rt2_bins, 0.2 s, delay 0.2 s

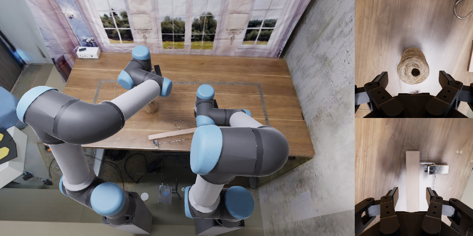R 420 -124 68, 0 0 -100, -98 -20 0, 47. L 560 156 146, 0 -1 -100, -96 -26 0, 85. Camera -152 -6 1080, 52 0 -86, 2 -100 1

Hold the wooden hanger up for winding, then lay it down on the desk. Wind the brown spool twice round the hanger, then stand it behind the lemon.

0 128 128 123 128 128 128 114 129 128 121 128 128 128 0
